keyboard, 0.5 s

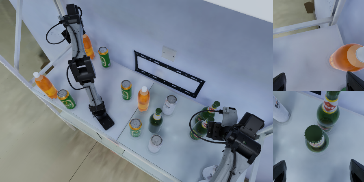R 353 734 237, 5 83 56, 99 1 -11, 77. L -383 737 796, -45 78 43, 69 0 73, 70. Camera 1029, 0 87 49, 100 0 0

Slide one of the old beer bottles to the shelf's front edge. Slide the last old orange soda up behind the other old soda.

R> f14 s9 k4 e1 j1 x1 L> d34 f5 w38 e2
